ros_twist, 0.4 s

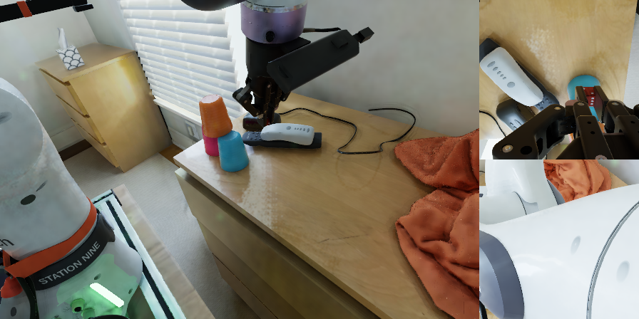R 382 -28 172, 4 27 -96, -100 6 -3, 15. Camera 98 -380 438, 40 67 -62, 78 -61 -16

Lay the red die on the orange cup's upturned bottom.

twist: {linear: {x: -0.008, y: 0.138, z: 0.049}, angular: {x: 0.00, y: -0.01, z: 0.24}}
gripper: {position: 0.000}
